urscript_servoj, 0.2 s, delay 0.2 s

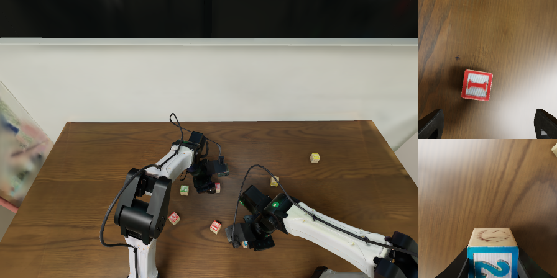R joints 42 79 46 -52 -13 -60, 149 -67 71, -7 23 -97, 97 22 -2, 29. L joints -19 113 83 -51 25 60, 358 51 76, 0 -44 -90, -99 -13 6, 70. Camera -56 71 840, 64 -1 -77, -1 -100 1
servoj([0.7355, 1.3719, 0.8063, -0.8996, -0.2288, -1.0478]) # right
rq_move(173) # right
servoj([-0.3381, 1.9778, 1.4503, -0.8869, 0.4404, 1.0524]) # left
rq_move(60) # left

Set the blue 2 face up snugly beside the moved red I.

servoj([0.6399, 1.5247, 1.0303, -0.9685, -0.2328, -1.0833]) # right
rq_move(255) # right
servoj([-0.2721, 1.7256, 1.2132, -0.8848, 0.3162, 0.8661]) # left
rq_move(58) # left
